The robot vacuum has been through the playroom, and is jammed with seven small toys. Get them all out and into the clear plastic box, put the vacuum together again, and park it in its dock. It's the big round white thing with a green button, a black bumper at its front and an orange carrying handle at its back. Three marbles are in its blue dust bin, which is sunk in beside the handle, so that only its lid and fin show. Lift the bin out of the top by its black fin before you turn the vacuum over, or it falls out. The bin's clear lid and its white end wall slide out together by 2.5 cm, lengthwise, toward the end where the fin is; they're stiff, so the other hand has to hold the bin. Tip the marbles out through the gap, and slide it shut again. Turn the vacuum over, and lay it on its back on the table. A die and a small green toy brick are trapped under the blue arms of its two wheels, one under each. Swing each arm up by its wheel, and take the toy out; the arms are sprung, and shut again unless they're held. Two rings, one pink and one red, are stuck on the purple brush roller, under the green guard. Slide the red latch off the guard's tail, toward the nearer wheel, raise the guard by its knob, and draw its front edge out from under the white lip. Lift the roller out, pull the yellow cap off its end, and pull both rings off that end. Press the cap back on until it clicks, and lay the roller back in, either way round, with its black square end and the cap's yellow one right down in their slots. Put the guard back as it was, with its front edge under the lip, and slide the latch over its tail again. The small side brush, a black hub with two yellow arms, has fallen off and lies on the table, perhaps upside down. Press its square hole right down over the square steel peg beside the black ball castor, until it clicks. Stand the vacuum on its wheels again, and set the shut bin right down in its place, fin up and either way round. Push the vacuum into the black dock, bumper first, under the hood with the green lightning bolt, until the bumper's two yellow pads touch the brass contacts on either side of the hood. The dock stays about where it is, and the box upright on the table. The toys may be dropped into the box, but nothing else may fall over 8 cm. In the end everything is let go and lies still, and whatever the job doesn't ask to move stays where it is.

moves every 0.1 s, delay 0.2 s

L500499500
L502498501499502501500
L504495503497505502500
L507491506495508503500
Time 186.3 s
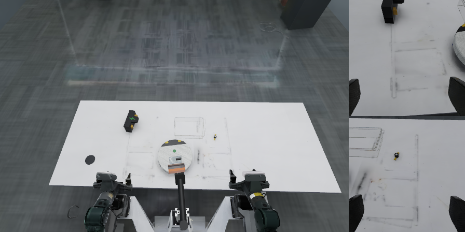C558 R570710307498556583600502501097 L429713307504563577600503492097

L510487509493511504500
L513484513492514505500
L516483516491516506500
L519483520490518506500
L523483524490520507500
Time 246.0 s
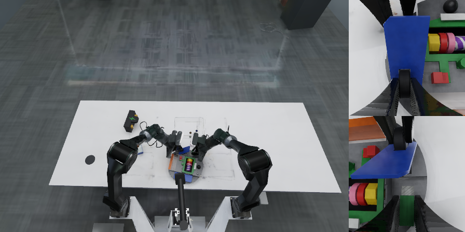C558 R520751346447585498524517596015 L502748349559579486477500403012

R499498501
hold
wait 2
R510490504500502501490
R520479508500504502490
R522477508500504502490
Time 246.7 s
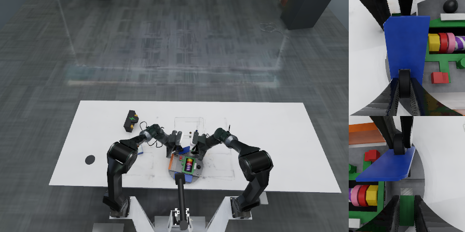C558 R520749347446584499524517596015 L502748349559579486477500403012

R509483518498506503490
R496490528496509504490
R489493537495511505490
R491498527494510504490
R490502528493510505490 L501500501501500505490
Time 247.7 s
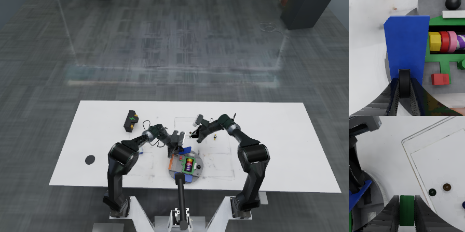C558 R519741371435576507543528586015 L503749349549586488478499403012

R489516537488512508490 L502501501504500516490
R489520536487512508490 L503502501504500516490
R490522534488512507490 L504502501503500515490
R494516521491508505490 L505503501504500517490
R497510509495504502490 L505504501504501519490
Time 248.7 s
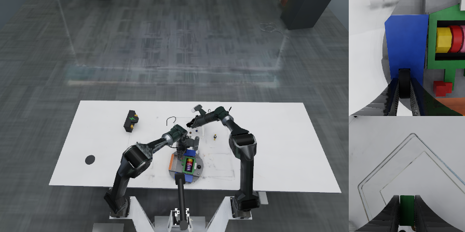C558 R515748390427568509553548570018 L507752348506600498479499402012

R500503500 L501502502
L501502502
L502502502
L501502502
L501501501
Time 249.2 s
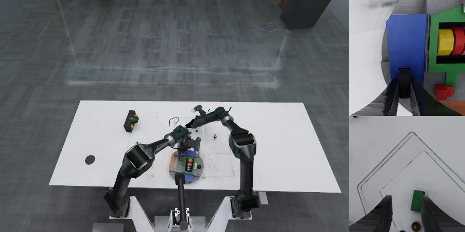C558 R514749390427568508554549569031 L507752348505600498480499402012

hold
L501500501500502500517
L501500501500501500517
L500500501500501500514
hold
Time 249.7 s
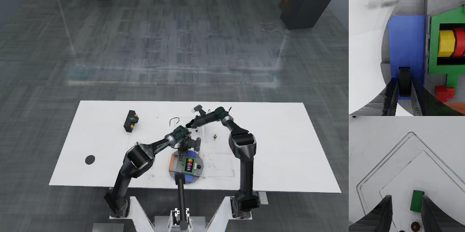C558 R515749390427568509554549569031 L507752348505600499479500402027

hold
hold
hold
L498488500
L497475501
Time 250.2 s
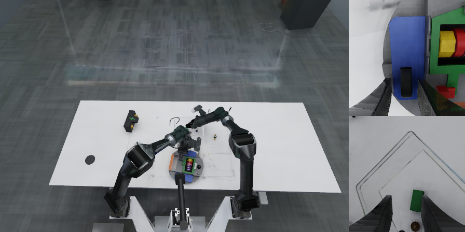C558 R515749390427568509554549568031 L508752348505600499478500402028

L498474486
L501477472502500498500
L501484469
L500490462
L499492461
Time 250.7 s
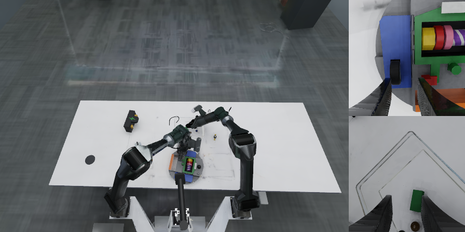C558 R515749390427568509554549569031 L506746342504600497477498403028

L498492467
L496492466
L494493467
L493494468
L496495479
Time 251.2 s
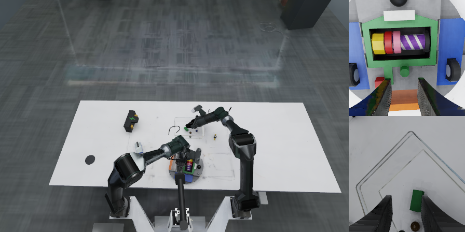C558 R515749390427568509554549569031 L504743327504600497477498403028

L496496484
L496497486
L495497485
L496497486
L497497489
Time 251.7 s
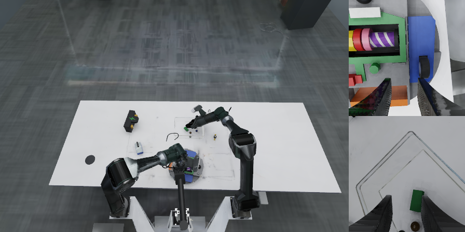C558 R515749390427568509554549569032 L501742319504600498477499403028

L498497491
L498498492
L498498492
L498498491
L499497494
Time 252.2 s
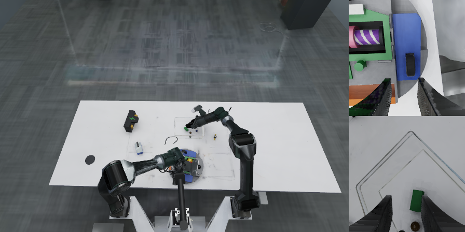C558 R515749390427568509554549569032 L499742315504600498477499403028

L500497497
L501498499
hold
hold
hold
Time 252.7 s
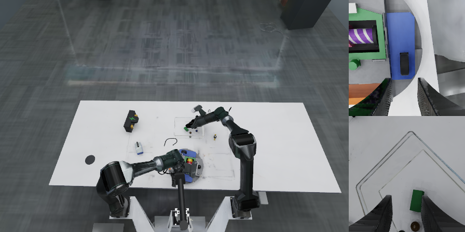C558 R515749390427568509554549569032 L498742313504600498477499403028

hold
hold
hold
hold
L502510500499499500500
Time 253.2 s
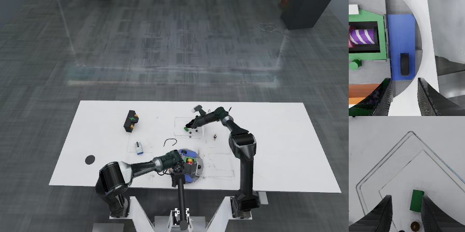C558 R515749390427568509554549569032 L499742313505600499478500402028

L503521500
L503528500
L502531499
L502526499
L502520498
L501512498
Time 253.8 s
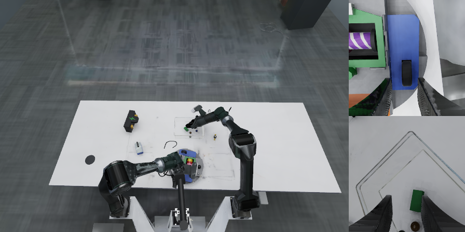C558 R515749390427568509554549569032 L499749314506600500478501402028

L500508498
L500506498
L499505498
L499505498
L499505498
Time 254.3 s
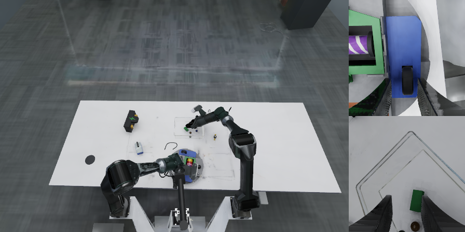C558 R515749390427568509554549569032 L500752314506600500478501402028

L499504498
L500503499
L500501499499499500472
L500500500499499500472
L500500500500500500486
L500500500500500500489
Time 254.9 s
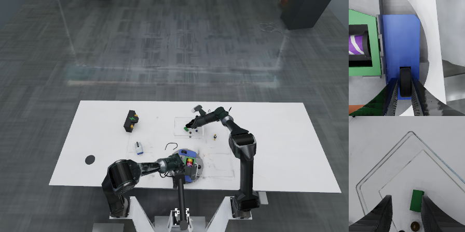C558 R515749390427568509554549569032 L500753313505600499479500402012

L500500500500500500489
L500499501500500500489
L498495502499500497490
L495490502499499494490
R494496487501498497500 L495490501499500490490
R488492474502497494500 L495490501498500488490
R483488464503496491500 L495492502498500487490
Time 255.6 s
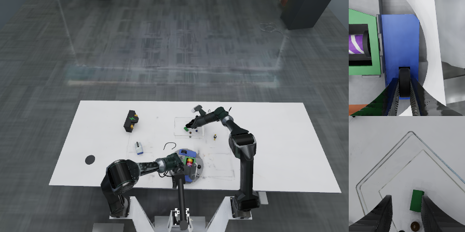C558 R515749389427568509554549568032 L499752313510599498479500402012

R482486460504495490500 L495493501498500487490
R486487459505495489500 L496494501498499487490
R489489460505495490500 L497494501498499487490
R492490459506495490500 L497495501498499487490
R494491459506495491500 L497495501498499487490
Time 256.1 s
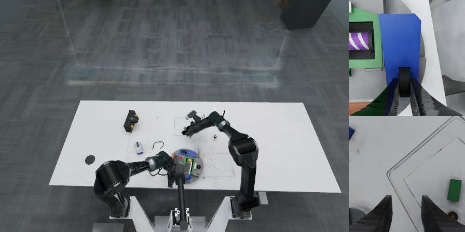C558 R507745373436577506554539574032 L497750313527596494478500403012

R496491459506495491500 L497495500498499487490
R498492459507495491500 L496495500497499487490
R501493459508495492500 L496495499497499486490
R502494459509495492500 L497495499497500486490
R504495459509495493500 L497496500497499487490
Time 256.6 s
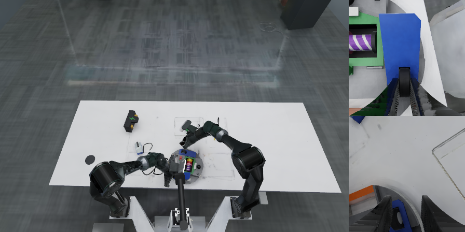C558 R505741354445583507552527581032 L496749314543590490478500402012

R506495460510494494500 L497496500497499487490
R508496461510494495500 L497496500497499488490
R510497461511493496500 L498496500498499492490
R512499461511493496500 L499497500498500495490
R512500462511493496500 L500497500
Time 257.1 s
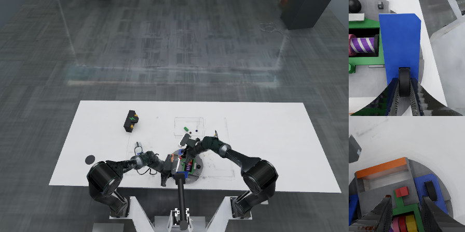C558 R506740336451587511545514588032 L495749314557581487479500402012

R514501463512492498495 L500497500
R515503464512491499500 L500498499
R515503467511491499500 L501498499
R510501478509494500500 L501498499
R509503481507494500500 L501498500
